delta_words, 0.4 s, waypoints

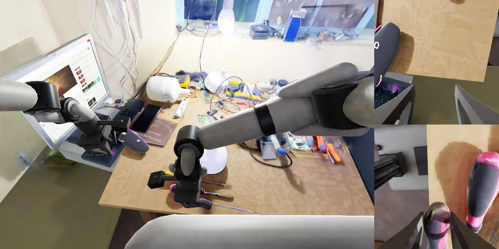R 1 560 223, -2 99 -13, 11 13 98, 30. L -244 474 356, 25 97 -1, -2 -1 -100, 45. Base. Camera 617, 0 72 70, 100 0 0

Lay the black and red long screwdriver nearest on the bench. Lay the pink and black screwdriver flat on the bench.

R right 7 down 17 away 2 tipaway 0 close 30 L right 0 tipaway 0 open 1 B500500500
